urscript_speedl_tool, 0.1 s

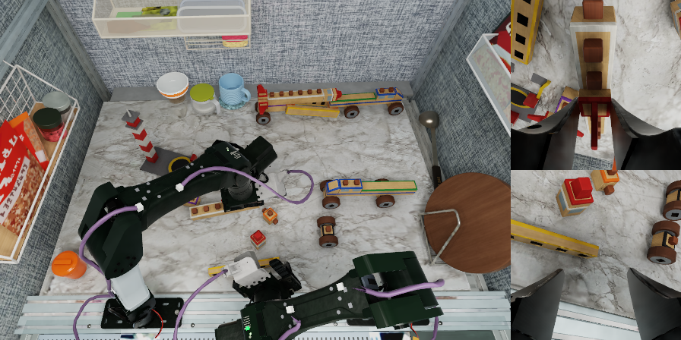R 29 780 200, -3 46 89, 82 -50 29, 69. L -80 752 374, 4 98 18, 17 17 -97, 31. Camera 859, -2 84 54, 100 2 0

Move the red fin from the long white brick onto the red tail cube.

speedl(in_tool([-0.002, -0.010, 0.049, 0.15, 0.10, 0.67]), a=5) # right
rq_move(44) # right
speedl(in_tool([0.021, -0.006, -0.040, 0.36, 0.25, -0.52]), a=5) # left
rq_move(255) # left
